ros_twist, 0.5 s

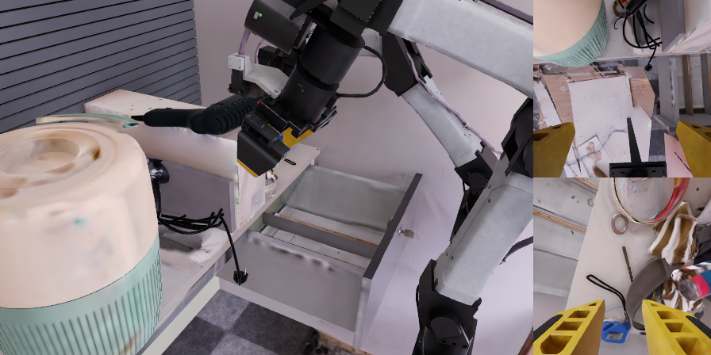R 502 -216 96, 16 8 -98, 90 40 18, 33. L 272 249 314, 46 -1 -89, -3 -100 0, 94. Camera 16 721 591, 42 -75 -51, -87 -49 0

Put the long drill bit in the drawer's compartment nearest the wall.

right_twist: {linear: {x: 0.004, y: 0.002, z: 0.000}, angular: {x: 0.00, y: 0.00, z: 0.04}}
right_gripper: {position: 0.033}
left_twist: {linear: {x: 0.000, y: 0.000, z: 0.000}, angular: {x: 0.00, y: 0.00, z: 0.00}}
left_gripper: {position: 0.094}
